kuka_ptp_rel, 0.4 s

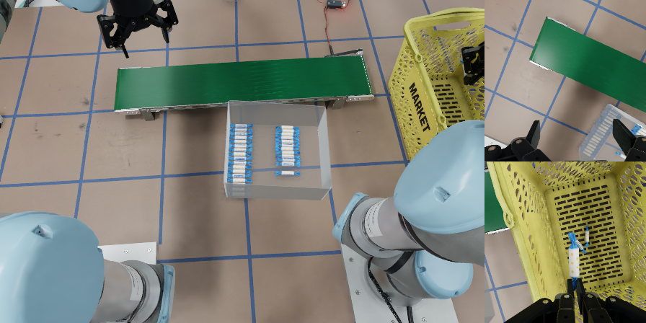R joints 51 -100 107 -97 -91 -27, 401 -533 271, -2 1 -100, -20 -98 0, 9. L joints -96 -90 -89 -91 93 -32, 477 199 342, -1 5 -100, 43 -90 -5, 89. Camera -38 20 897, 39 -2 -92, -6 -100 -1

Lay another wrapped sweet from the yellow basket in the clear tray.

R: PTP_REL {A1 0.07, A2 0.16, A3 0.06, A4 -0.17, A5 -0.17, A6 0.05}
R: GRIP(0.0)
L: GRIP(89.0)
